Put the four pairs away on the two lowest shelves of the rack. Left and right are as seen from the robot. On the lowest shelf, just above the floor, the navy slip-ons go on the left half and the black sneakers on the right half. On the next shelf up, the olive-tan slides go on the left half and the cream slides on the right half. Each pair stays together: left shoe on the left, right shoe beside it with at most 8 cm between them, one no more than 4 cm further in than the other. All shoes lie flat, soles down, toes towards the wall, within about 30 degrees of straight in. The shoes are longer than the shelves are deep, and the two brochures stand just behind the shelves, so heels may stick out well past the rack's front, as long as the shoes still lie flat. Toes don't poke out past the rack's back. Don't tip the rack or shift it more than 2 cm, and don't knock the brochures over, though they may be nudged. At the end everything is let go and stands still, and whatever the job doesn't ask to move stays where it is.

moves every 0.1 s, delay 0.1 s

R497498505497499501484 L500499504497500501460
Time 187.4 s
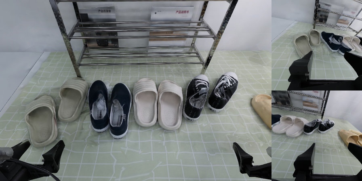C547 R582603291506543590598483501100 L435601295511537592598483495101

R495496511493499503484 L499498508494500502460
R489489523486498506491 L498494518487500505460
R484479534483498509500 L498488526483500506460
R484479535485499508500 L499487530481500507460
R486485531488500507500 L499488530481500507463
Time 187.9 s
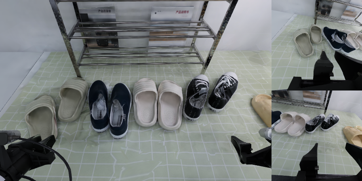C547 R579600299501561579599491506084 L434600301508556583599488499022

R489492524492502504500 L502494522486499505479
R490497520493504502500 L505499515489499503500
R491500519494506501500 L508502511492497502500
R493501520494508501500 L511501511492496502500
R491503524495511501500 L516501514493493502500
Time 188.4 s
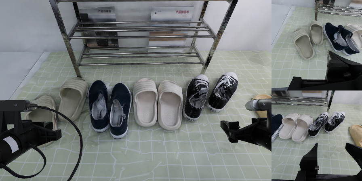C547 R574599307501570572600497501084 L436598307503569572600493502000

R488504527495513501500 L520501516493492502500
R484507534494518502500 L529502520492489501500
R481509540493521502500 L536503523490487501500
R479511545492524503500 L542504525489486501500
R477512547491525503500 L543505525488485501500
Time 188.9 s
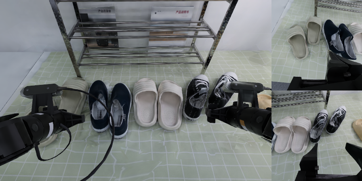C547 R565603321514578561598500479084 L449600315493579561599496516000

R479512543492523503500 L539506521489486501500
R481512537492522503500 L534506517490487500500
R487510526494517503500 L525506510492490500500
R491508517495513502500 L518505506494493500500
R496505508497507501500 L510504502496496500500
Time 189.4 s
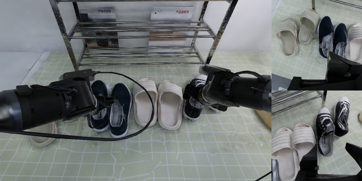C547 R557606337524584549589501454084 L463601323485585550595499531000

R500503504498504500500 L505503499497498500500
R501501501 L502502498
L501502498
L500501498
R502501501 L500501498
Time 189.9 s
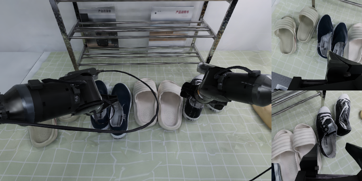C547 R556607337525585547588501452084 L464602323485586548595499532000

R502501501 L500501499
hold
hold
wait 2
L500508503
L500516507
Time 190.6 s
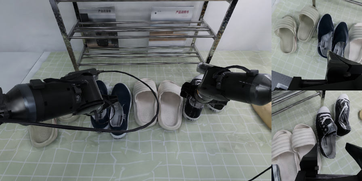C547 R557607338526585547587500451084 L464602323484587547594500533000

L500527511
L498533514
L496536514
L496537513
L495535511
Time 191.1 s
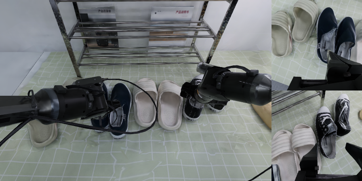C547 R557607338526585547587500451084 L464615326483587547595501532000

L493534509
L483523503
L473517497
L463515492
L454514490497497502500
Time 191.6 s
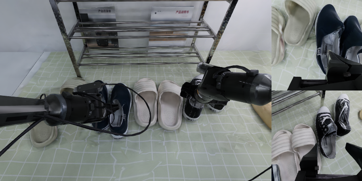C547 R557607338526585547587500451084 L461621330488585551595495529000

L456512491497497503500
L463512491497498503500
L474508490496498505500
L480504490495498507500
L483492487495497507500
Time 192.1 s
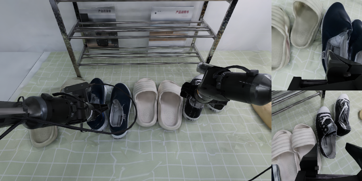C547 R557607338526585547587500451084 L455621330491585552595493529000

L484481486496496506500
L491473484498503504540
L500468486500511502540
L505471485501521501540
L509475485501527501540
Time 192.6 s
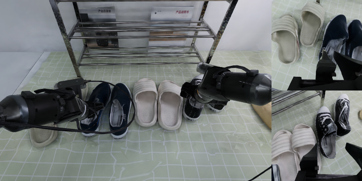C547 R557607338526585547587500451084 L452611325490586551598499522045

L508481487501526500540
L508485489502523499536
L505491494502514498519
L503495497502507499506
L501498500
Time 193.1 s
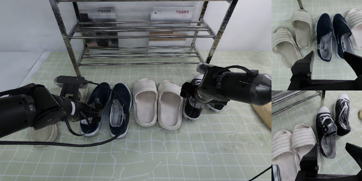C547 R557607338526585547587500451084 L455606321504586551600500493095

L500498501
L499498501
L499498501
L499498501
hold
hold
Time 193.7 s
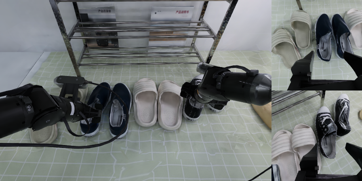C547 R557607338526585547587500451084 L455605321504585552600499493095

hold
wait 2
R503504505499499500500 L500506500498499500500
R506509510498498501500 L499513500495498500500
R509519517497496502500 L499527503493497501500
R511526522497495502500 L500540506492497501500
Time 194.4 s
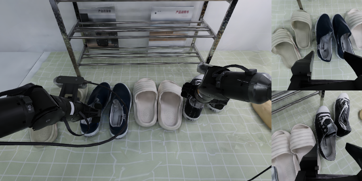C547 R559610339526586545587499451084 L454608322503587550600499495095

R507531519498495502500 L501541507494498500500
R504534514499496502500 L501537508497499500500
R501530509 L501528507
R502526505 L501522506
R502520502501499500491 L500516504499500500477
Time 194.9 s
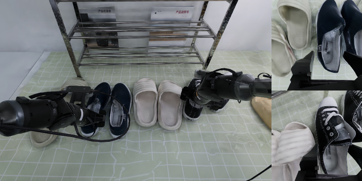C547 R561622345522587543589500455084 L455621325503589546600499496095

R502515500501499500491 L500512503499499500477
R503511498500500499495 L500508501499499501487
R504510496 L500506500
R504508495 L499505500
R504507495 L500504499
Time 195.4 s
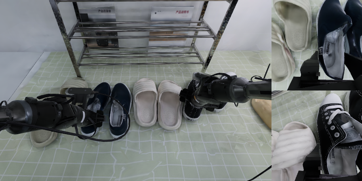C547 R560624346521586546589502455076 L454623326502588547600499498072

R505507495 L500504499
R504506495 L500504499
R504506495 L500503499
R504506496
R504505496
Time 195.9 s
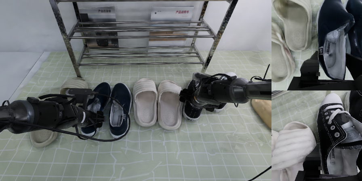C547 R560624346520586546590503456076 L454624326501589546600500498072

R504504496
R504503496
R504503497
R504502497
R503502498
R503501498
R503501498
R503501499
R503501499
R502501499
R502501499
R502501499
R502501499
R502501499
R502501499
R502501499
R502500499
R502500499
R502501499
R502501499499500500460 L500500500500500500460
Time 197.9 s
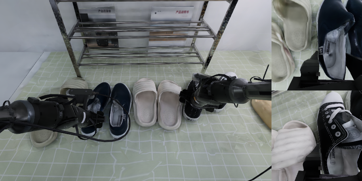C547 R560625346520586546590502456076 L454624325501589546600500498072

R502501499499500500460 L500500500500500500460
R502500499499500500460 L500500500500500499460
R502500499500501500460 L500500500500500500460
R502500499500501500460 L500500500500500500460
R502501499
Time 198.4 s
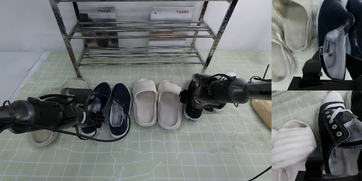C547 R560625346520586546590502457069 L454624325501589546600500498067

R502495499 L500497500
R502488499 L500494501
R502468499500499500490 L500480501
R501448499501498500490 L500467501
R496426502503495500490 L500448503502500499490
R486406512508491503490 L503433508505499497490
R469406525514485506490 L501430518507500496490
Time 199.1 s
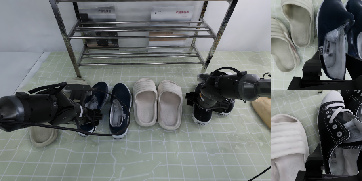C547 R565616338528591532590487458069 L453614324499591542600502498067

R458417531519480508490 L498435526507501497490
R440439532521475508490 L491451535505500498490
R425452533522471508490 L487463542504500498490
R414456535524470510490 L486475541503499498490
R410457537524469511490 L486483538502499498490
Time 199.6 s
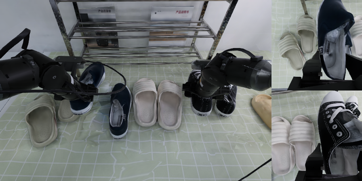C547 R553606340519590540597489480069 L449598336499590543600501499067

R421457535523474511490 L490486530502499498490
R432456532522479511490 L493487524503499498490
R443457527520484512490 L498486517504500498490
R450457524518487513490 L500486512505500498490
R454457523517488514490 L501486510506500498490
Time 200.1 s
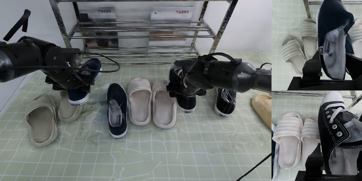C547 R543607343513588546599488495069 L446599342499592540600501501067

R456457522517489514490 L501486509506500498490
R456457522517490514490 L501486509506500498490
R456457522517490514490 L501486509506500498490
R461461520516491513490 L502486509506500499490
R474469516512494511490 L502488507505500499490
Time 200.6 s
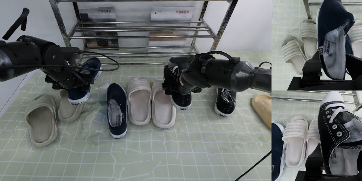C547 R535602346504584553600494502069 L446598343500591541600500501067

R489479510508497507490 L502491505504500499490
R497487506505499503490 L501495502
R501494504
R502497503
R502499502
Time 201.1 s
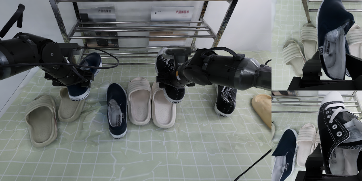C547 R531597348497581559600500505069 L447595344501589545600499500067

R501499501
hold
hold
hold
hold
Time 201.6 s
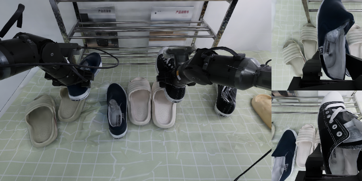C547 R532597349498581559600499505069 L447595344501589545600499500067

R499501509 L499502509
R498502518 L499504518
R496506538500501501490 L500507538
R495513551 L500510553
R493517561499501500490 L500513564
R493518565 L500514567
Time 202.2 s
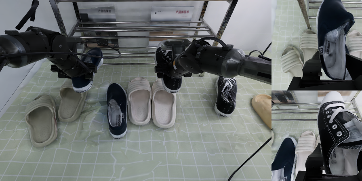C547 R530597365497579562600501503069 L447597360501589546600499501067

R493517561 L500514562
R495517556498501499490 L500513558
R496518544 L499512546
R497519534 L499512536498500500490
R497520523497500500490 L499513525
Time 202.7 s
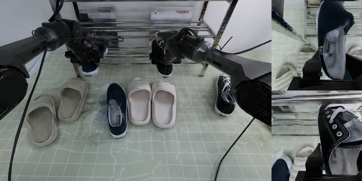C547 R528602389499578563600501501069 L447602385500589546600499501067

R498520516497500500490 L500513518
R498518509 L500512511
R498516506 L500512507
R498512502 L500508503
R498508500 L500504501
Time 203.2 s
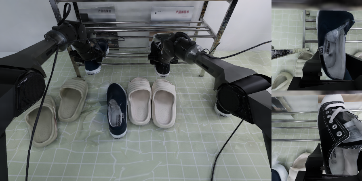C547 R528608394499579562600500501069 L447606391500589546600499502067

R499505499 L500502499
R499503499 L499502498
R499504499 L499502498
R499504498 L499502498
R499504498 L500502498
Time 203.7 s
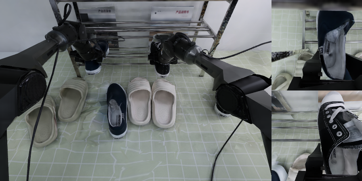C547 R528608394499579561600501501069 L447606391500589546600499501066

R499503499 L500502499
R500503499 L500502499
L500502499
L500502499
L500502499
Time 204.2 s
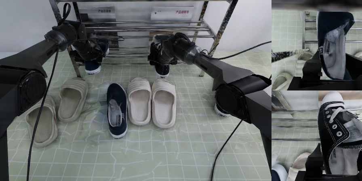C547 R528609394499579561600501501069 L447606391500589545600499501066

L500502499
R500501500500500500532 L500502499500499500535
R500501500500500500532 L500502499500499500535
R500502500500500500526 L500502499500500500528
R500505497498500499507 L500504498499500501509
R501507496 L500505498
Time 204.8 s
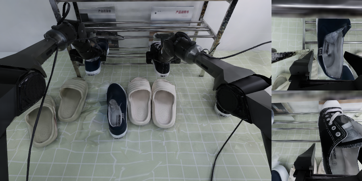C547 R527607395497578563600502502100 L447605391501588547600499501100

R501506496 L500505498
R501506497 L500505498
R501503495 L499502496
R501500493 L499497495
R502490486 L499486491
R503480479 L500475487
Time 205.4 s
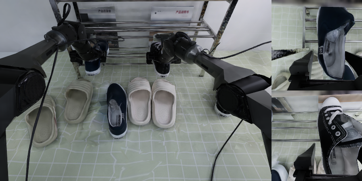C547 R528607393498579561600501502100 L447605390500589545600499501100

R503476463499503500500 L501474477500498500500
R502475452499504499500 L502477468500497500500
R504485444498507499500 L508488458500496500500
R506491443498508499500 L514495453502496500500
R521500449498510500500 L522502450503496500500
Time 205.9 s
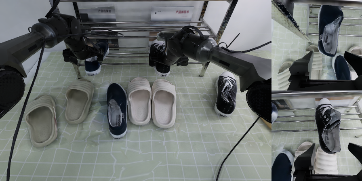C547 R530598374504581558600499495100 L448598375498589545600499506100

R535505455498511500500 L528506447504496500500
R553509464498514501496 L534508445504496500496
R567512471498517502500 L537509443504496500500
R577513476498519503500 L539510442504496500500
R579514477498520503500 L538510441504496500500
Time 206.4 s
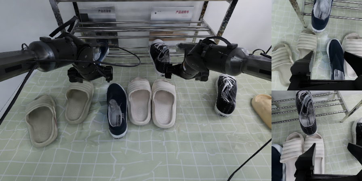C547 R551601357515584552597498476097 L461601350494588547599500512097

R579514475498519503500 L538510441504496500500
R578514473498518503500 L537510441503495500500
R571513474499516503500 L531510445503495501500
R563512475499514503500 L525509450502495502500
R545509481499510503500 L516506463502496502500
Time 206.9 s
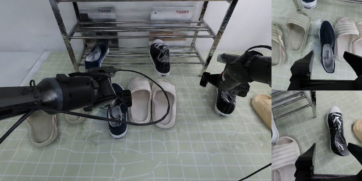C547 R583606346526586544587499451097 L476606326493586551599499517097

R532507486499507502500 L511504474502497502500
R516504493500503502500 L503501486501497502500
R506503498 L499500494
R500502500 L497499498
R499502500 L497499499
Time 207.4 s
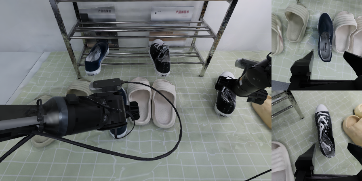C547 R591607343527587541585499447097 L479607320491585551598498520097

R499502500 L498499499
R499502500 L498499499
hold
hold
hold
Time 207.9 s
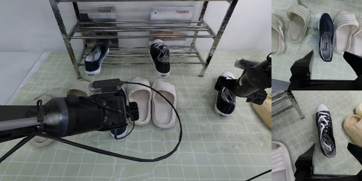C547 R590608343526587542585500447097 L479607320489585552598500520097

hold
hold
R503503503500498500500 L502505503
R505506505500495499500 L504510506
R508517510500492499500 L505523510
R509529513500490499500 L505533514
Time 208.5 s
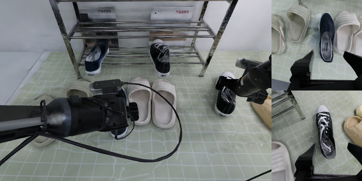C547 R592608345525586544587501450097 L479609320488585552598501520097

R508538513499493500500 L503535514
R506541512499495500500 L500534512
R504534509 L498528509
R503526507 L498523507
R502519505 L498518505499500498475
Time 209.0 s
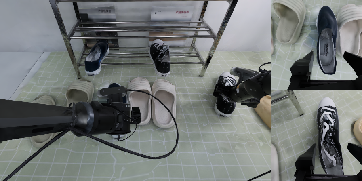C547 R595621349521587545590501456097 L480620325489584552598500520097

R501515503 L498515504499500499475
R501511501 L498511502499500499487
R501508500 L499507501
R501506499 L499505500
R500506499 L499505500
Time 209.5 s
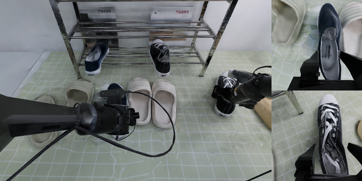C547 R595623350521586546590501456097 L480623326489584553598500520073

R500506499 L499505499
R500505499 L499505499
R500504499 L499504499
R500504499 L499503500
R500503499
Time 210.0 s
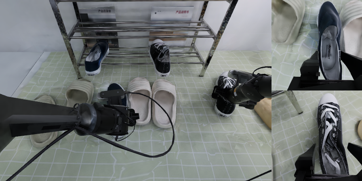C547 R595624350522586546590501456097 L480624326490585552598499520072

R500503499
R500503500
R500503500
R500502500
R500502500
R500502500
R500502500
R500502500
R500502500
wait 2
R500502500499501500460 L500500500500500500460
R500503500499501500460 L501501500500500500460
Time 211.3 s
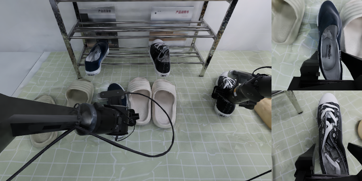C547 R595624350522586546590501456082 L479624326489585552598500520064

R500502500499501500460 L502500500500500500460
R501502498499501500460 L501499500500500500460
R501502498499501500460 L501500501500500500460
R501503498499501500460
R501498498 L501495501
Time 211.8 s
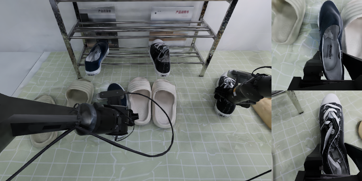C547 R595624350521586546590501457073 L479624326489585552598500520064

R501492499 L502491501
R501474497499500500490 L502476501
R501456496 L501462500
R493442490500497500490 L498444503502499499490
R485431489503495501490 L495431507504498498490
R463433487507488501490 L493434516505498498490
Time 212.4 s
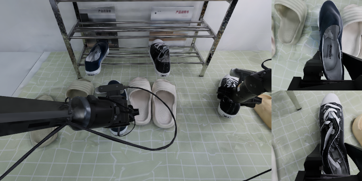C547 R594616344521590537590497457073 L479613326490586551598500521064

R444442482509484501490 L492442523505500499490
R434451489510480501490 L497457533504505500490
R434458497510480501490 L503466539504509500490
R439463516512481500490 L508475538503512500490
R443466531515481501490 L512482535502513500490
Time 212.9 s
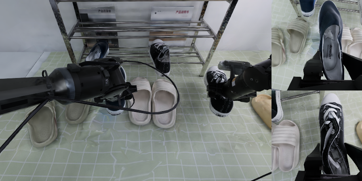C547 R572605338510589544598498481073 L478599338491584553599501515064

R455468537516485501490 L513486527502511499490
R466471535515489502490 L512487521503509498490
R479473526512493502490 L509486514503506497490
R488473518510496502490 L507485509504503497490
R492473513510497502490 L506484506504502497490
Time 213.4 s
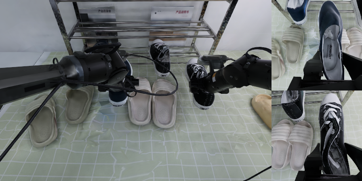C547 R561604346504586550600499493073 L480600345495586552600503505064

R493473512510498502490 L505484505504501497490
R493473512510498502490 L505484506504501497490
R493473511509498502490 L505484505504501497490
R494475510508498503490 L504487504503501497490
R496480507506499502490 L503490502503501498490
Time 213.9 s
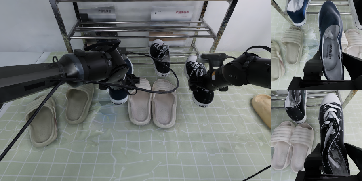C547 R560601348503584555600499495073 L481598346497585553600501504064

R498488503504499501490 L502492501
R499495500 L501495501
L500497501
hold
hold
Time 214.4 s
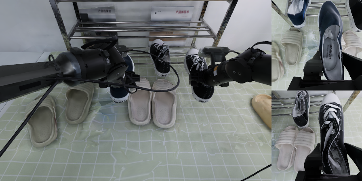C547 R559597349502582558600501496073 L482596346498584555600500503064

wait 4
R500502508 L499501510
R500503516 L499502519
R500504536500499500490 L499505540
R500506551499498500490 L498510555
R502508563 L498513564
R502509566498498500490 L498514566497502501490
